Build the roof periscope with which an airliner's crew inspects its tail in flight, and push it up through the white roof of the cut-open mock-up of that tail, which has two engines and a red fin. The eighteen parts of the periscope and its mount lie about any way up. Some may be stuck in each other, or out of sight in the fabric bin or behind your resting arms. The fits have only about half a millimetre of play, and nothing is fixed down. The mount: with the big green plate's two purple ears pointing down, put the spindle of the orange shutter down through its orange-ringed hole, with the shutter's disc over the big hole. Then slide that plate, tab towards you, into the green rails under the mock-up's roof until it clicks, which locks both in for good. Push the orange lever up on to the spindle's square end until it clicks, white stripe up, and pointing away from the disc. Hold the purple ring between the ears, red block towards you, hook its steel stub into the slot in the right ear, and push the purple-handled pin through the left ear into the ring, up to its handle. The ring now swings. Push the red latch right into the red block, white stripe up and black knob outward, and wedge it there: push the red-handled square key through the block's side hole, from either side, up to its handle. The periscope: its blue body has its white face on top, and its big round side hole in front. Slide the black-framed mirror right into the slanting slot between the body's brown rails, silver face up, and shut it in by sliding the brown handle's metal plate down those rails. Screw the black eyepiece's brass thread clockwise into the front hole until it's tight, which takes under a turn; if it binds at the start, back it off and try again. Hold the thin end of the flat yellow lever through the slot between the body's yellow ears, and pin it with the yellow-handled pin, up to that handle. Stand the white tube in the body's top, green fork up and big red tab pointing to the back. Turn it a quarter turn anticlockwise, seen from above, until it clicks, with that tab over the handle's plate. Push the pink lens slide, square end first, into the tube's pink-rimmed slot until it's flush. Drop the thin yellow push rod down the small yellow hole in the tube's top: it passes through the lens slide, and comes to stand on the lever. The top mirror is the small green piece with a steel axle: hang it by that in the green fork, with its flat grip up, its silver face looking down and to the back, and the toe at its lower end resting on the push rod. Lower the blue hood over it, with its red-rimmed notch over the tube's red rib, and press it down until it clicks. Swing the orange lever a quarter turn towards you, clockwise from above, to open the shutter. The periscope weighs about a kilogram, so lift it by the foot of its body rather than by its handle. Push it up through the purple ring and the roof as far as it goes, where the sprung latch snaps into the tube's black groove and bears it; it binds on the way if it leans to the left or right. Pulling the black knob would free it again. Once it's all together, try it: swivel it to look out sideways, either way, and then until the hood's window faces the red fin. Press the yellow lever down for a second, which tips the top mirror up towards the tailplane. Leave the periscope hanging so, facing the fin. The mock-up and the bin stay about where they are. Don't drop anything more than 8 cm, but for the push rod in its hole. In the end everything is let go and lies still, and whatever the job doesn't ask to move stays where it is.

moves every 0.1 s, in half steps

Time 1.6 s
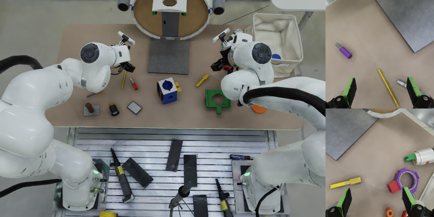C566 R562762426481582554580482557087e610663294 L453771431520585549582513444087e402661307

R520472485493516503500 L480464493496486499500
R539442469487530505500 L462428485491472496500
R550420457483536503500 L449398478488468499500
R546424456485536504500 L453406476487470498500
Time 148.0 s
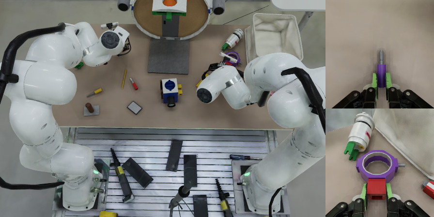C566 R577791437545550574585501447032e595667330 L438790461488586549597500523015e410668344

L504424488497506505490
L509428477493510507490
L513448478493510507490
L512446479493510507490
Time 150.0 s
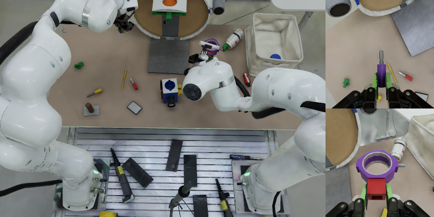C566 R547756429529550582594501466032e605662309 L456730445503596528585512448015e407661316

R475462473 L508480503495516497490
R477470474501496498490 L510484503495516497490
R470464469498494499490 L515482503495520497490
R459444458500492500490 L517474507495524494490
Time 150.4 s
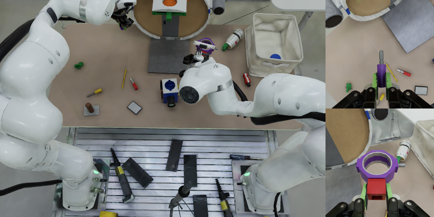C566 R540748423525550583596501471032e608662304 L458726445509597524577508437015e407662318

R476462471 L511482505497516498490
R475470477501496498490 L511488505498516496490
R466464476498494499490 L514486508498520496490
R451446465500492500490 L515480510497524493490
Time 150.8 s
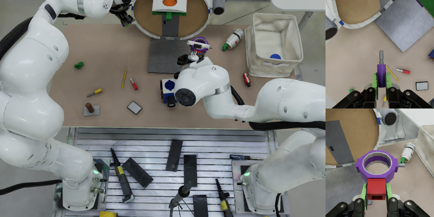C566 R533740418521549584597501475032e610662301 L460723446515597521568506427015e407662320

R474462474 L510486507498516496490
R469472488500494500490 L511488505499516494490
R455466498498490499490 L511490508499520494490
R439452496498488499490 L514486512497524493490
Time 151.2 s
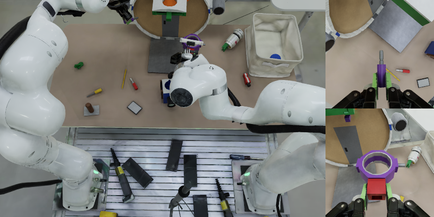C566 R526733416516549586598501481032e611662299 L462721447520596519559503419015e408662322

R465470494 L510492510498516496490
R465486514500496500490 L512492511499516494490
R456488535500492500490 L512492511500520493490
R441482549500488500490 L513490516500524490490
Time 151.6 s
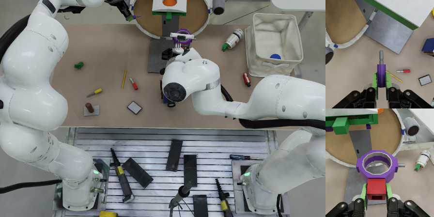C566 R515728420511550586599501487032e607662304 L465719449527595514545500411015e409663326

R465488532500492500490 L509494511499514494490
R471492531501494498490 L507494510502514494490
R464494541501492498490 L511494513503520492490
R450492560500490500490 L513494516503524490490
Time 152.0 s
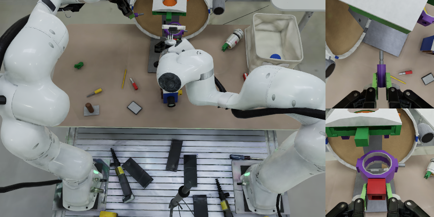C566 R507727428506550587600500493032e601662310 L467718451533594512533500406015e409664329

R467496543500494500490 L507500515499516494490
R485480528 L511496515501520491490
R490470525500498500490 L516492519504530488490
R491476523 L510496517501520491490
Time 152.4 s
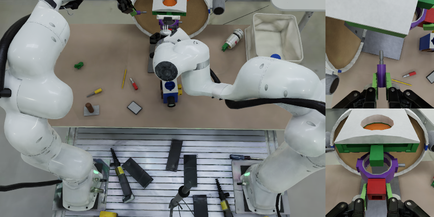C566 R503723436504549587600501496032e598663314 L469717454541591507518499402015e410665335

R498484520 L510498517500518493490
R501480513 L517492514504524491490
R501470516 L514494518503524490490
R501486508 L505500513501512496490
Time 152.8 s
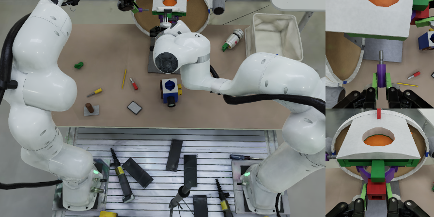C566 R504719439503549587600501496032e597663316 L472717457546589502503500400015e411667340

R499498502 L511498505500506497490
R498496499 L516496502501506498490
R498490499 L517498504501506498490
R501492498 L515500506500506497490
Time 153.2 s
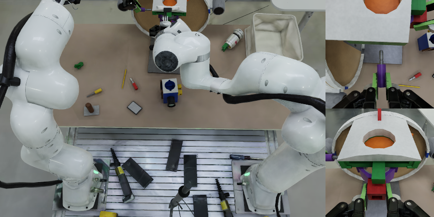C566 R503719440503550587600501496032e597663316 L474716458548588500499501400015e412668342

R501492498 L514498505501506496490
R501492498 L515498506501506496490
R503492500 L511498505
R503494500 L506500502
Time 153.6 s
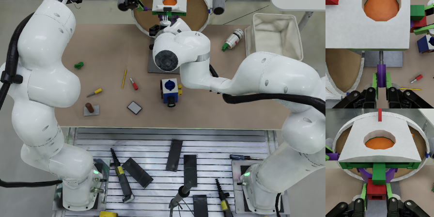C566 R503718440503550587600501496032e597663316 L477716458549587499496501400015e413669344

R503494500
R503494500
R503494500
hold
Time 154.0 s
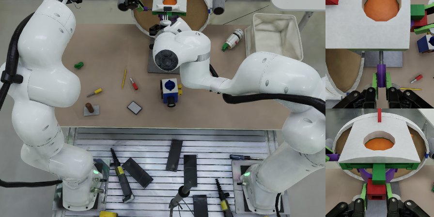C566 R503718440503550587600501496032e597663316 L477716458549587499496501400015e413669344

hold
hold
R502500504
R503500507
R505500511
R505500513
R504500518
R500500500
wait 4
R504502498
R506504495
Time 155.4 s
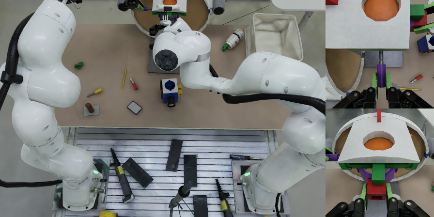C566 R504718439504550587600500496032e597663316 L477716458549587499496501400015e413669344

R506504495
R501502496
R497502498
R497502498
R497502498
R497502498
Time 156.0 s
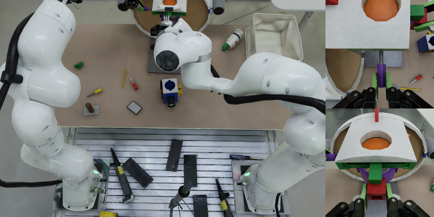C566 R505718439504550587600500495032e598663315 L477716458549587499496501400015e413669344

R497502498
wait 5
R501500506
R500500510
R501500513
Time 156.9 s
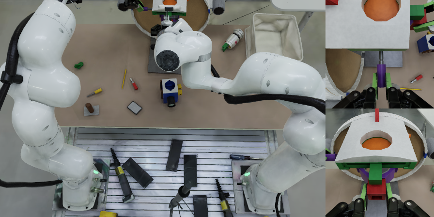C566 R505718440503550587600501496032e597663315 L477716458549587499496501400015e413669344

R500500514
R501500513
R501498513
R501500513
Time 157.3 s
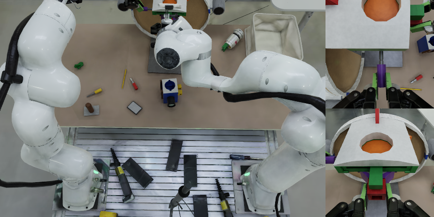C566 R505718442503550587600501496032e597663317 L477716458549587499496501400015e413669344

R500500514
R501500516
R500500517
R500500517
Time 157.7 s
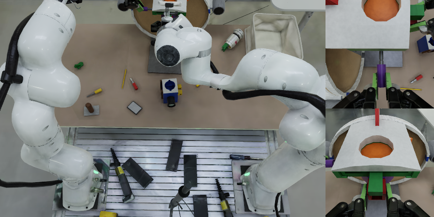C566 R505718444503550587600501496032e596664318 L477716458549587499496501400015e413669344

R500500517
R499502512
R499504504
R499504502
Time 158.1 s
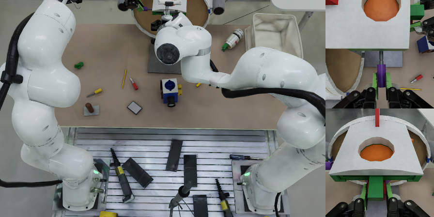C566 R505718446503550587600500496032e595664319 L477716458549587499496501400015e413669344

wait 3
L503500502500502503490
L506500502
L509500501
L509502501499502502490
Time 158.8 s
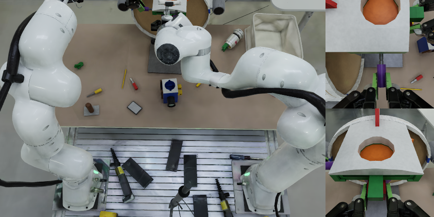C566 R505718446503550587600501496032e595664319 L478716458549587499495501400015e413669344

L509500501
L509500501
L510500503
L512500501
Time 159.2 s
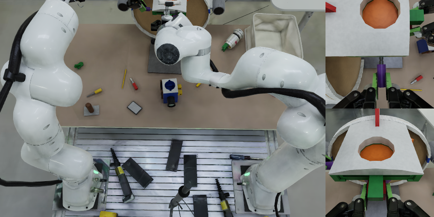C566 R505718446503550587600501496032e595664319 L480716458548588498494501400015e414670345

L513500502
L514500500
L513500499
L513500499
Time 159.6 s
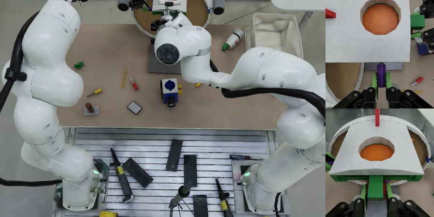C566 R505718446503550587600501496032e595664319 L482716458548588498494501400015e415670346

L514500500
L514500500
L514500500
L514500500
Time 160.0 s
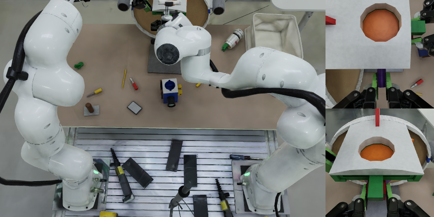C566 R505718446503550587600501496032e595664319 L484716458548588498494501400015e415670346

L516500499
L516500499
L508498499
L508500499
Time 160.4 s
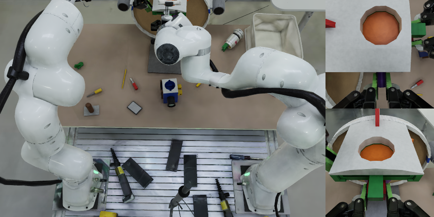C566 R505718446503550587600501496032e595664319 L485716458548588499495501400015e415670346

L508500499
L508500499
L508500499
L508500499
L508500499
L508500499
R500500500500500500514 L503498500500500500514
R500500500500500500509 L499498502500500500511
R500500500500500500509 L499498502500500500511
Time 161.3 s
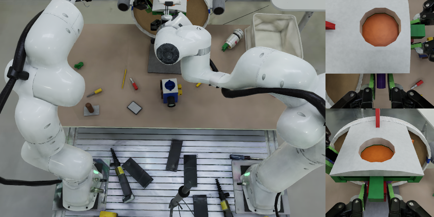C566 R505718446503549587600501496037e595664319 L486716458548588499494501400024e416670346

L493500503
R501504498 L494500501
hold
hold
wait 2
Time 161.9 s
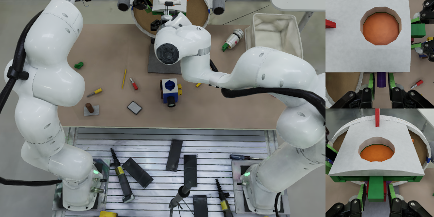C566 R505719446503550587600501496040e595664319 L485716458548588499495501400026e415670346

hold
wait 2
R501488478 L489480502
R497476459 L479460502
R500476448504490491500 L473458490505486506506
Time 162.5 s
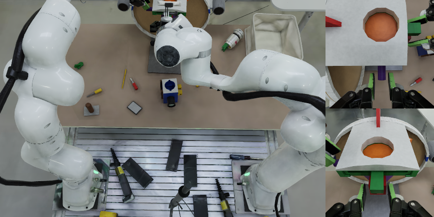C566 R504715441503549587600500497040e597663316 L482711458547588500496502400027e414670345

R501486457508482481500 L476474478511474513506
R506502477511476478500 L488496465516468516500
R504504488512474477500 L488506465514468515500
R509510494512472477500 L488514472514468515500
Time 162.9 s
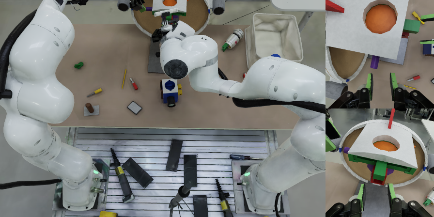C566 R505715436495543590598483514040e602662311 L479709452536592517517512402033e411664331

R515516493512472477500 L491512471516468516500
R531526495509474474500 L492508467516468516500
R541534495507474473500 L492508467516466516500
R550542499503478478500 L490508476512472514500
